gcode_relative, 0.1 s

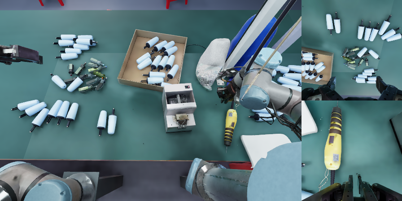R 410 -360 81, 0 0 -100, 27 96 0, 13. L 376 370 414, 48 -2 -88, 1 100 -2, 88. Camera 86 0 757, 43 1 -90, 1 -100 -1

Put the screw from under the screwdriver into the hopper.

T1 G91 G1 X0.0 Y0.0 Z0.0 A0.0 B0.0 C0.0 S12.6
